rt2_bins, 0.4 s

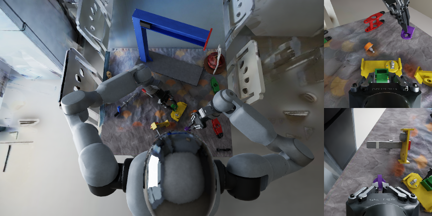R 252 -103 81, -22 45 -87, 90 44 0, 10. L 381 -31 39, -34 -62 -71, -87 49 -1, 33. Camera -8 28 1217, 31 1 -95, 2 -100 -1

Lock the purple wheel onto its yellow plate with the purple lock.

0 154 146 129 127 129 182 255 128 128 128 128 128 128 255
